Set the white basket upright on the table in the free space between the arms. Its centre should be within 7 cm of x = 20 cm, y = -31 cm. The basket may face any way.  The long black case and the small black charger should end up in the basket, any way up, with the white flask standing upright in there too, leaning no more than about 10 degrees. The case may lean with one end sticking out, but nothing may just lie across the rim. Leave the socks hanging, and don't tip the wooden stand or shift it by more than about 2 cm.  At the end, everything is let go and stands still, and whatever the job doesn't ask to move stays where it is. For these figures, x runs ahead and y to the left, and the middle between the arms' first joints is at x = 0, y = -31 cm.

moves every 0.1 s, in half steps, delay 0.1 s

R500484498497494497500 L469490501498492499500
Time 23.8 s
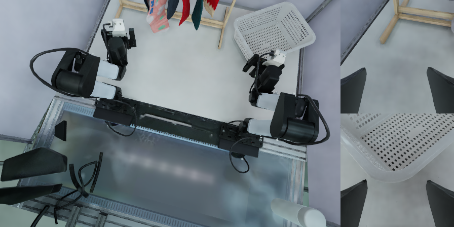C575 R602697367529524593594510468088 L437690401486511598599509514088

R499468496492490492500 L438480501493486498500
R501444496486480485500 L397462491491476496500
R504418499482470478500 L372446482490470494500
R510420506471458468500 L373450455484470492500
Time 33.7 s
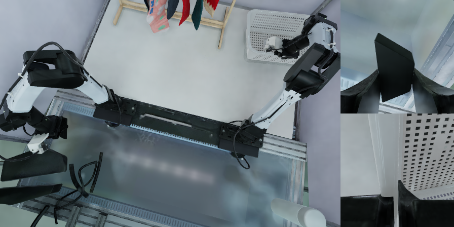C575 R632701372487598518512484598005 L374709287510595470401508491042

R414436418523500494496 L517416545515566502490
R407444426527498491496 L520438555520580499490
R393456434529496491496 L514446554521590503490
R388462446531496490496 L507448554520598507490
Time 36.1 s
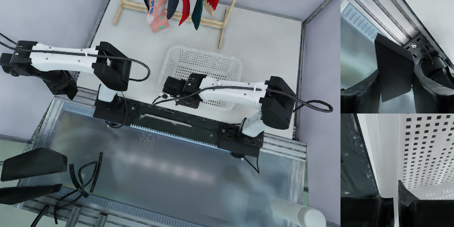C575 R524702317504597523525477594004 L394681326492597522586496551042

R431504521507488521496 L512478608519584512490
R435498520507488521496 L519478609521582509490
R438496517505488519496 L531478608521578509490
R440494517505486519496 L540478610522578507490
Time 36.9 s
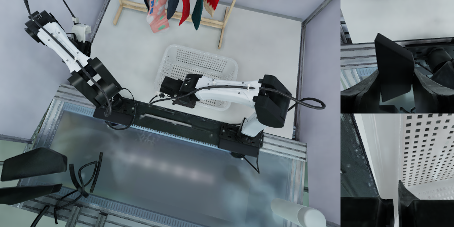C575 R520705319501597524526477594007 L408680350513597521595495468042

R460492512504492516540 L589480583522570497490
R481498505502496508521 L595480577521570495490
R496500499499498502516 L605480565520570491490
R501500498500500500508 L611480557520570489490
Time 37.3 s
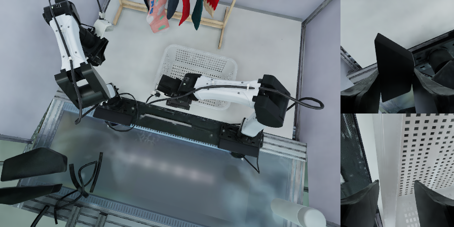C575 R514704321494596526523476594057 L421679358520597514575494434042

R503500497 L600480547520560489490
R503500497 L590482537519550487490
R504500499 L560482533519530487490
R504500499 L539482532517514487490
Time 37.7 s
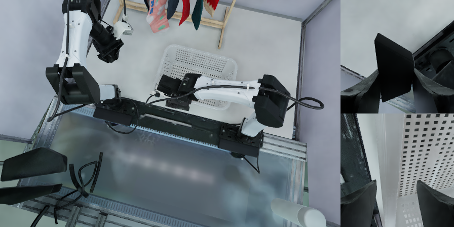C575 R514704321493596526522476595061 L434679360524597507550494413042

R504500499 L527482533517506485490
R504500499 L524482531517504485490
R504500499 L524484529517504485490
R504500499 L524484529517504485490
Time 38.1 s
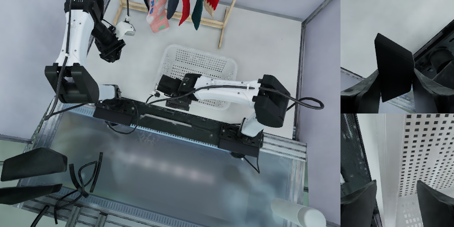C575 R514704321493596526522476595061 L435679361524597506547494412042

R504500499 L521484528517504487490
R504500499 L518488524514502490490
R504502499 L512492516511502493490
R504500499 L506494509507500496490
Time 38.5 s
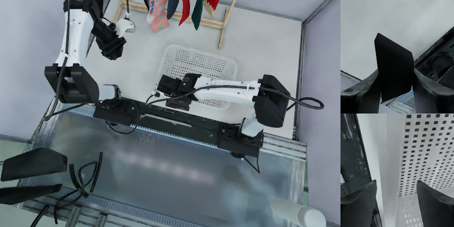C575 R514704321493596526522476595061 L437677363529595511546496411042

R504500499 L501496504
R504500499
R504500499
R504500499
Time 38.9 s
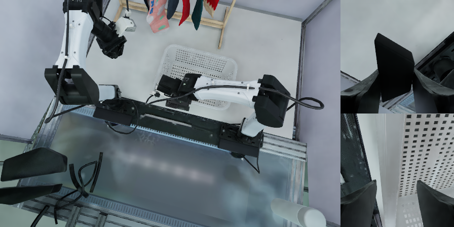C575 R514704321493596526522476595061 L438677364531594513546498411042

R504500499
R501474498 L517500502499510502490
R499446494500502500500 L538498505499522502490
R501406498499506504500 L565494506500536502490
R503374503500508510500 L580494507499542502490
R533366517498520517506 L590496504499544502490
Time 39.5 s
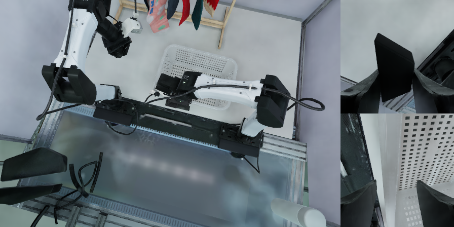C575 R514697320495597525523477594061 L445675364533594510532499405042

R563372528495530520506 L593498502499544502490
R603398542491546529512 L597504503499538504490
R624418550490556535508 L602506504501534506490
R634438543495562545513 L612514509505526505490
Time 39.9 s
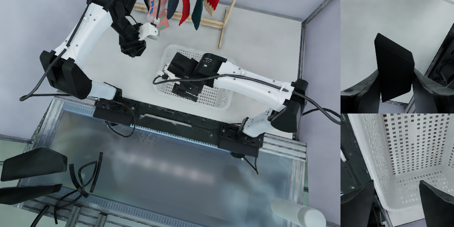C575 R523679326487595527541480589071 L462674364534594500503500400042

R640458533498564548508 L617518516508520506490
R636476526503564545511 L625524521512514505490
R627480528509566543506 L631528521516510504490
R617484531517568537505 L631536515517506502490
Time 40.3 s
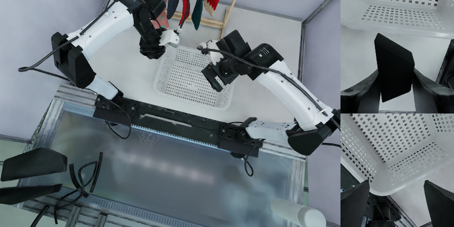C575 R548671332480591536575490566084 L482677363533594495483501402042

R616484537524570531500 L630540507516502500490
R619484532528572522500 L617554506516498498490
R625482531531576517500 L607566506516496496490
R628482518532576511500 L580588515514494497490
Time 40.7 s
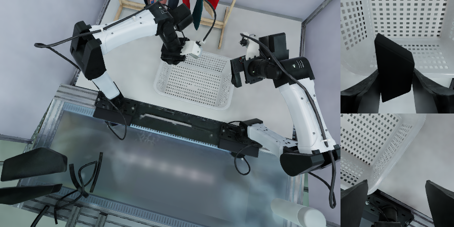C575 R570669334488585552596496528086 L502683360533594496473506404042

R632480508532578506500 L559610522512492499490
R632480494533578502500 L530630528509490502490
R632480484534580498500 L518636531507490502490
R628480468533580494500 L510622531508490500490
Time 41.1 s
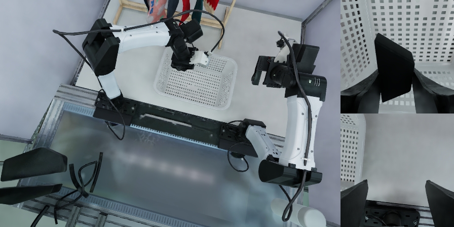C575 R592667331512577563599497484086 L511699360533594498471508405042

R625478457533580490500 L508608533510490498490
R624476444530582486500 L504584532510490498490
R624474434529582483500 L501566531508490498490
R620470421524582480500 L497542528508490498490
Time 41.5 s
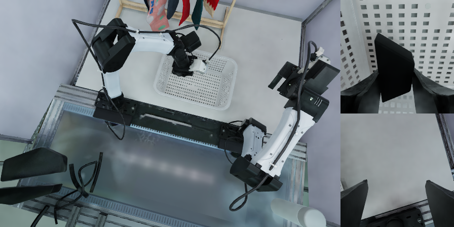C575 R609665320543568560581499442086 L512713361534594498472509405042

R618468411521582476500 L491528523506490500490
R608464397516582473500 L488522517505492503490
R600462387514582472500 L485520514503492505490
R584456372511582468500 L483520513503492505490
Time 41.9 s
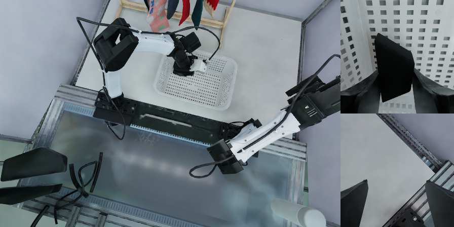C575 R624662303571559537547500412086 L514715363537593500472511405042

R571454363508584467500 L480522511504492507490
R552454353504582468500 L480520509502492508517
R537452349500582467500 L485516506501494506517
R519452345496582468500 L493506504501496504517
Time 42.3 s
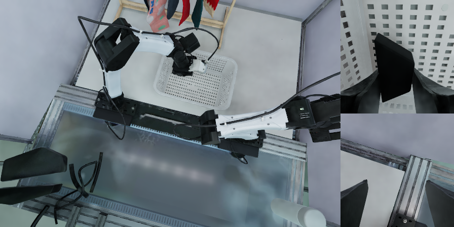C575 R632658281586550501501500400086 L512717364535594502474512404048

R505452346492580469500 L495504497
R486452345486582470500 L495504495
R471452342485584471500 L495504495
R452452347481584474500 L496466491
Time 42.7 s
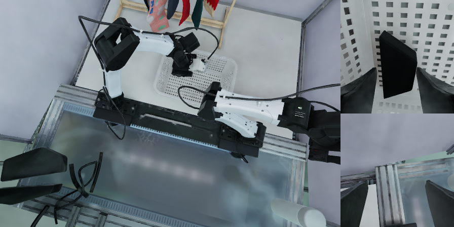C575 R629655258582542461457500410086 L512717365535594503476513404058

R436450349479586474500 L499428486
R436450374478574477500 L497370478
R441454395479562481500 L504312474
R465460433482538484500 L501300473502502491500
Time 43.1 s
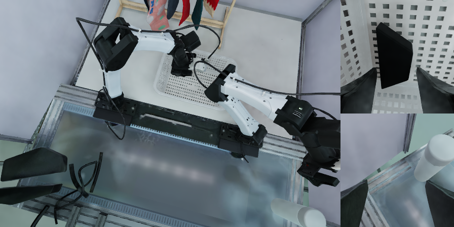C575 R618652238560534427423499436086 L511711364530595502476510403058

R487466458484520487500 L488322468500502494500
R502472475487508491500 L473394467
R506476482489504490500 L472450472494500508500
R506478482490504492500 L480478478495502505500
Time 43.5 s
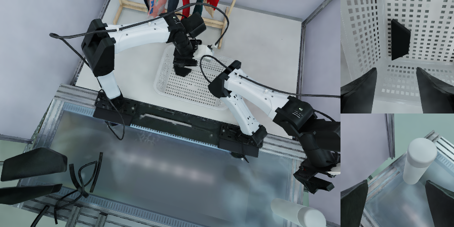C575 R615650233552530420416499445086 L513688362535593505476514404058

R506478484492504492500 L490478486
R505480486492504494500 L500476490
R503484489495502495500 L502476491
R502490491 L504476493
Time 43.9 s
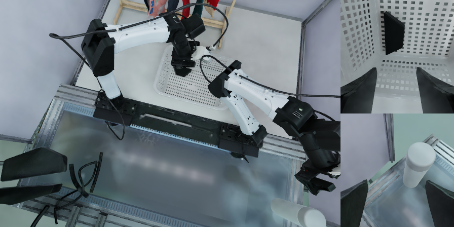C575 R615648232552526419416500446086 L510688360532595503476511403058

R502496493 L505476497500502494500
R504500499 L506478499500500494500
R504502501 L506486500
R503502503 L503496497
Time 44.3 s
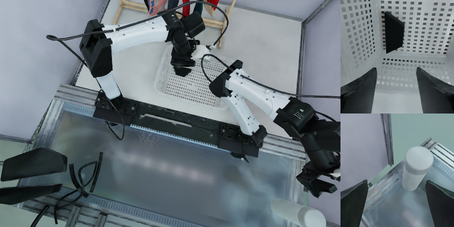C575 R615647230551525418415500447086 L510685360533594504476512404058

R501500504 L501504498
R501500504 L501504498
L501504498
L501504498
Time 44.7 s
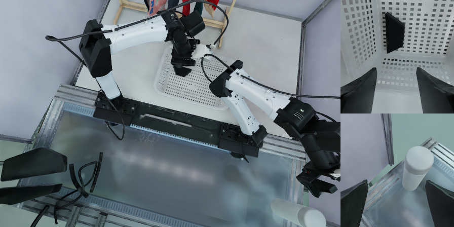C575 R615647230551525418415500447086 L510685360534594504476512404058

L501504498
L502504500
L500504500
L500504502
L500504502
L467496516498494500500
L434486531494486500500
L381476544491476496500
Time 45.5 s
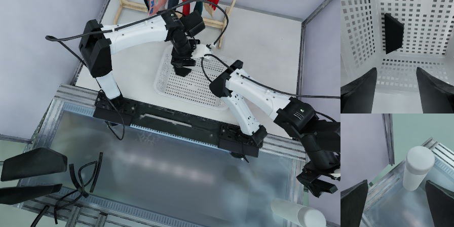C575 R615647231552525418415500447086 L510685360534594503477511403058

L341466548488468495500
L320464528487466491500
L321468509485466489500
L328484489484464487500
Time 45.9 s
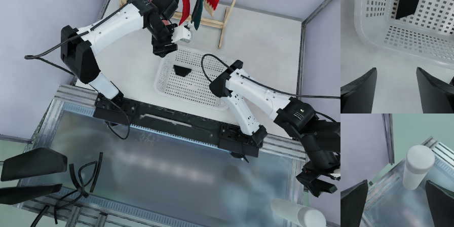C575 R615648231552526418415500447086 L487678370539592508500508400058

L336494477484460485500
L349504474487452483506
L360506477493446481506
L371508480497440480510
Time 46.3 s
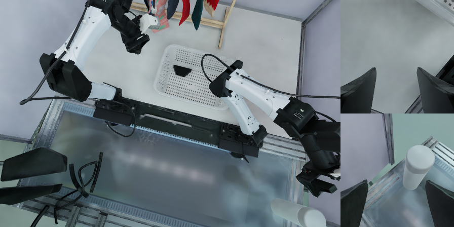C575 R615648231552526418415500447086 L460674370543589517531503405061

L377512485501434481506
L383514484504430483510
L388516480506428482506
L394516473508428484510
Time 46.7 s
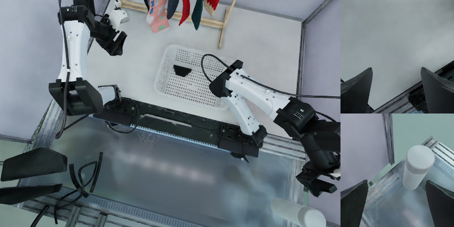C575 R615648231552526418415500447086 L438674369539584538568502427072

L398516470513426484506
L402516463514426488509
L404514460516424490505
L405512456517424494506
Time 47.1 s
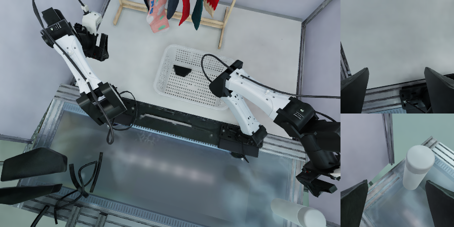C575 R615648231552525418415500447086 L420675363521579557593501464083

L404514454517422494500
L406514445517422496500
L407512441518420498500
L412510429516420500500
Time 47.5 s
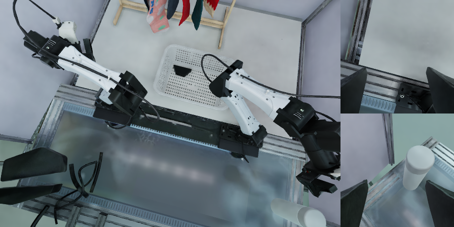C575 R615647231552525418415500447086 L404675354492574566599501510087

L417510422517420502500
L426510409516420504500
L432510401516420506500
L442508393515422509500
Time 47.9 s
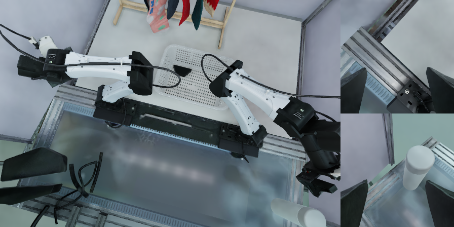C575 R615647231552525418415500447086 L391676339460570559583501555087

L450508389513422509500
L456508379511424510500
L458508372509426512500
L458510358507428513500
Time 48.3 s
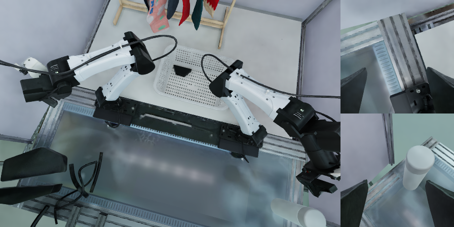C575 R615647231552525418415500447086 L384676319434566537550501587087

L458514348507432511500
L463518336505436511500
L470518328503438512500
L485518322499440513500
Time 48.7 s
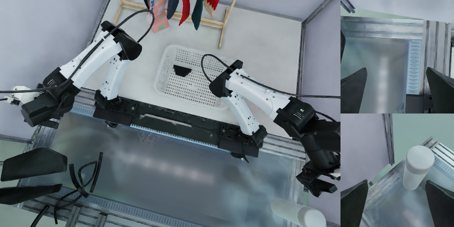C575 R615647231552525418415500447086 L380677296423563510512499599087

L494516320495442514500
L499516321495452512500
L499516321493462512500
L481514323488478511500
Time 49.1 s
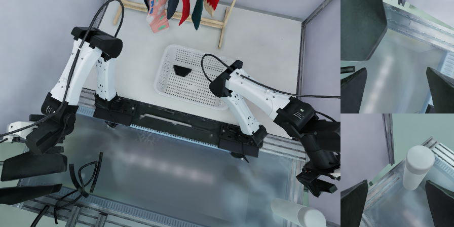C575 R615647231552525418415500447086 L380683270422562489482495598087

L462510324484492512500
R496516491500504500500 L434516335484508512500
R491534482500508500500 L420524345484518512500
R484560469500512502500 L409528358486522510500
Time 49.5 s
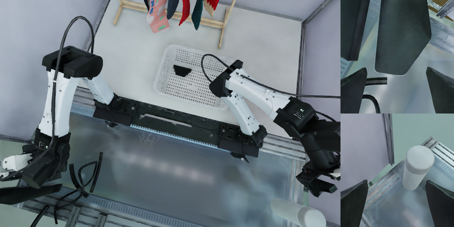C575 R615647231551525418415500447086 L375689246422561485475493597087

R482588459503514503500 L398528371485524508500
R477600456505512503500 L386522388486522503500
R477594458504512501500 L379518402488520501500
R481576466500508500500 L395516425490516500495
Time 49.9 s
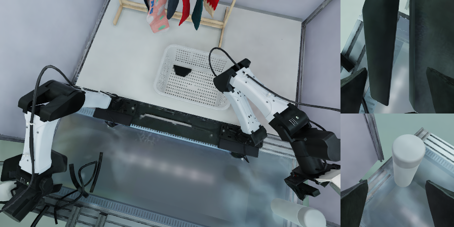C575 R610659225542528414410500456086 L359694225420560490484495599087

R489560474498504499500 L418520444493510498495
R498538484 L460522471499504494500
R502520491 L488518484500500494500
R505510495 L506516492500498494500
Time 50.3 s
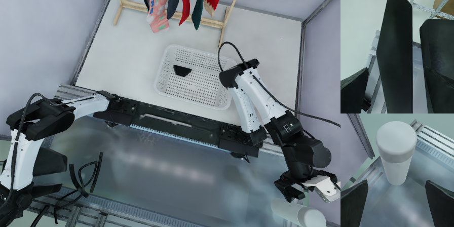C575 R607667222538529412408500460086 L345695218419558494491498600082

R507512496 L508514492
R505518497 L508512490
R503520497 L506512490
R501520498 L506510490
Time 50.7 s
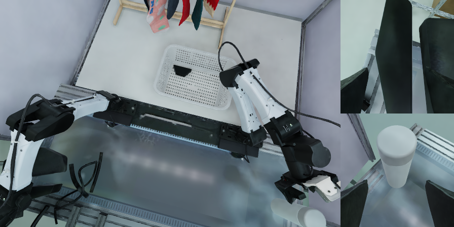C575 R607667221539527412408500460086 L345696218420559494491497600082

R502512500 L504510493
R502504500 L505508495
L503502495
L501498498
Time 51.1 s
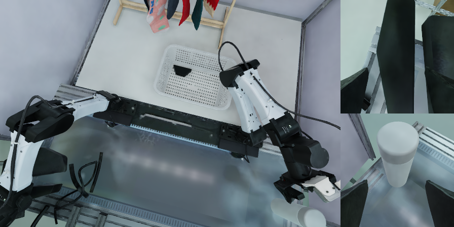C575 R608668221539527412409500459086 L345697217421560494490497599082

L501498498
R498504500
hold
hold
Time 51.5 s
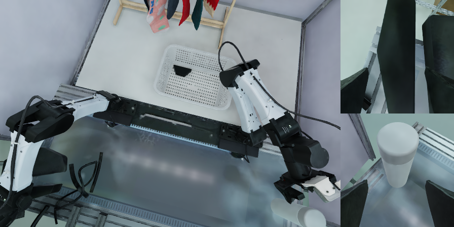C575 R608668221539527412409500459086 L345697217421560494490498599082

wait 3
R505514488505500503500 L494502501498502500500
R511526477509500504500 L486504503498506500500
R517540461514500505500 L486504503
R521548452514500505500 L488504503
R522538447509500504500 L489504507
R524526447 L489502507
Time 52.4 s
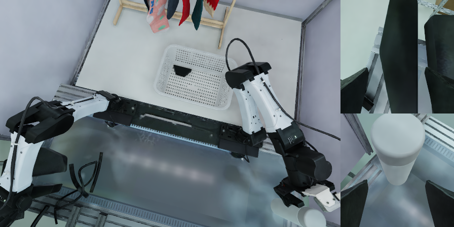C575 R610677216537538415409500459086 L345697216421560493491499600082

R524512449495498497500 L492512508
R524506449493498496500 L494522508503502497500
R524500449490498494500 L498538509503502495500
R524500449490500494500 L500548510502502493500
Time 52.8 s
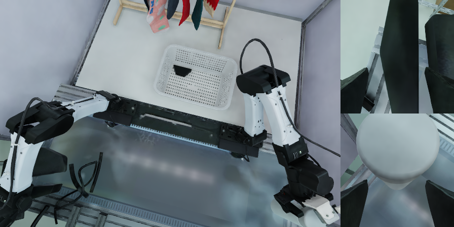C575 R613684209536544418409500459086 L345698216421561494491499600082

R521498453488500495500 L504556509502502491500
R519492460488500495500 L507562511501502489500
R514484472488500495500 L507560511502502491500
R508482482491500496500 L505556513502502491500
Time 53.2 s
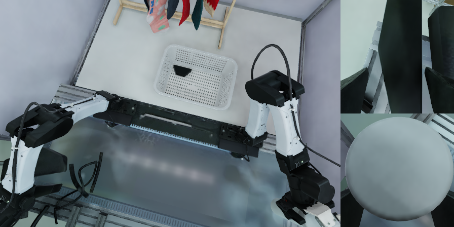C575 R615687204537543417409500459086 L346704216423563494492499600082

R503482489493500496500 L503540512500502494500
R502484493495500497500 L500526510
R502486493 L498518509
R503488495 L499518511
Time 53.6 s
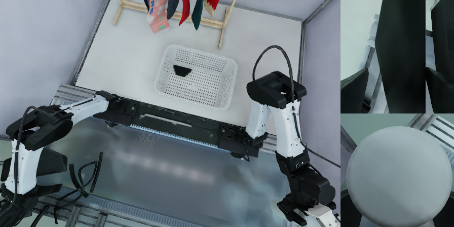C575 R616687203537541417409500459086 L347707216424565495492499600082

R503488495 L499518511
R501490496 L500516510
R501490496 L500510506
R501490496 L499504502
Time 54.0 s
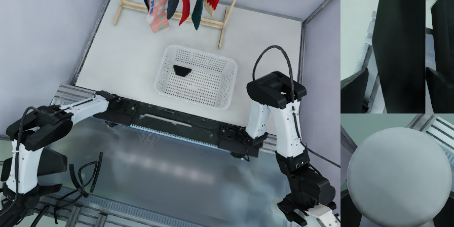C575 R616686202537540416409500459086 L347709217425565495492499600082

R501492498
R501492498
R501492498
R501492498
R501492498
R501492498
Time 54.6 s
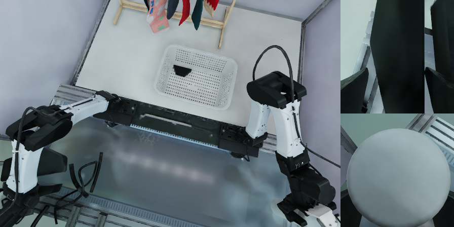C575 R616686202537540416409500459086 L347710217425566495492499600082

R501496498
hold
hold
hold
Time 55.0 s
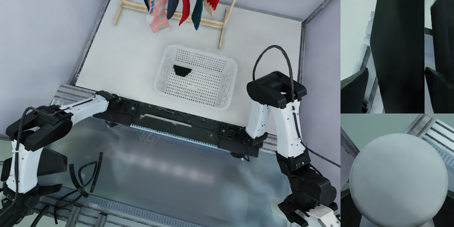C575 R616685202537539416409500459086 L347710217425566495492499600082

hold
R500500500500500500460 L500500500502500500460
R500500500500500500460 L500500500502500500460
R500502500500500500460 L499500502502500500460
R500500500500500500460 L498498500500500500460
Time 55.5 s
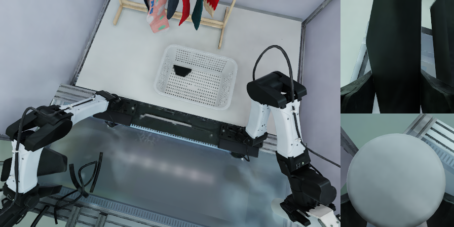C575 R616685202538539416409500459070 L347710217425566495493499600056

R500500500500500500460 L500500500500500500460
R500502500500500500460 L500500500502498500460
R500486502 L506482499
R500470502 L512464499501500498490
R500448506 L527438500501500496490
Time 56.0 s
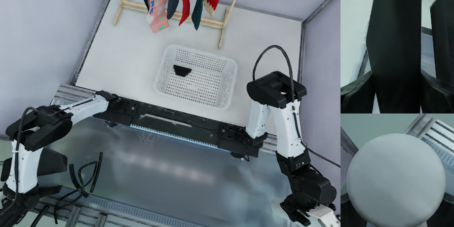C575 R616685202537540416409500459070 L347710217425566496493498600056

R499424513 L537416501499500494490
R496402526493506498490 L558398502497500495490
R495388536491508496490 L577380502493498496490
R488390559493512496490 L596362511489498499490
